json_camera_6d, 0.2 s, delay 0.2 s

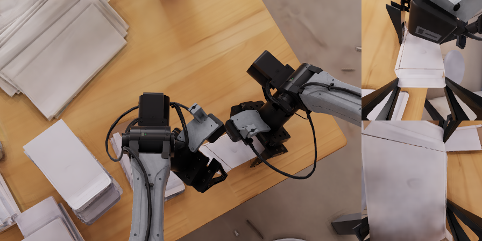R 134 56 1246, -52 63 58, -54 -76 35, 88. L 54 86 1173, 61 19 77, 61 51 -61, 84. Camera 1264, 0 -20 -98
{"right": {"position": [0.134, 0.056, 1.246], "rotation": [-0.662, 0.133, -0.737, -0.543, -0.763, 0.350], "gripper": 0.088}, "left": {"position": [0.054, 0.086, 1.173], "rotation": [0.504, -0.841, -0.195, 0.606, 0.506, -0.614], "gripper": 0.084}}

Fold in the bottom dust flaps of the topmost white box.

{"right": {"position": [0.133, 0.060, 1.243], "rotation": [-0.669, 0.122, -0.733, -0.566, -0.723, 0.396], "gripper": 0.079}, "left": {"position": [0.054, 0.086, 1.173], "rotation": [0.505, -0.841, -0.195, 0.607, 0.506, -0.613], "gripper": 0.082}}
